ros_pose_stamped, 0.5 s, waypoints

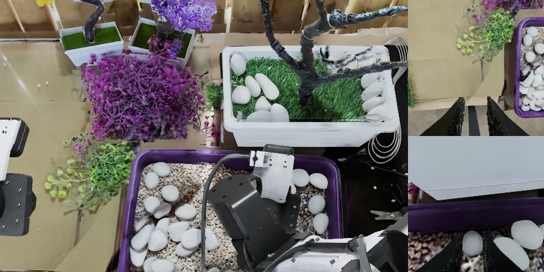R 345 -89 20, 80 -13 -58, -16 -99 1, 22. L 251 234 169, 36 -12 -93, -8 -99 10, 26. Camera 36 6 762, 46 0 -89, 0 -100 0
right_pose: {position: {x: 0.3448, y: -0.0891, z: 0.0203}, orientation: {x: 0.886, y: -0.067, z: 0.457, w: 0.040}}
right_gripper: {position: 0.0221}
left_pose: {position: {x: 0.2512, y: 0.2340, z: 0.1693}, orientation: {x: 0.981, y: -0.031, z: 0.183, w: 0.056}}
left_gripper: {position: 0.0257}

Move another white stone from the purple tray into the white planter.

right_pose: {position: {x: 0.3131, y: -0.0943, z: 0.0704}, orientation: {x: 0.914, y: -0.038, z: 0.392, w: 0.095}}
right_gripper: {position: 0.0000}
left_pose: {position: {x: 0.2513, y: 0.2339, z: 0.1693}, orientation: {x: 0.981, y: -0.031, z: 0.183, w: 0.057}}
left_gripper: {position: 0.0259}
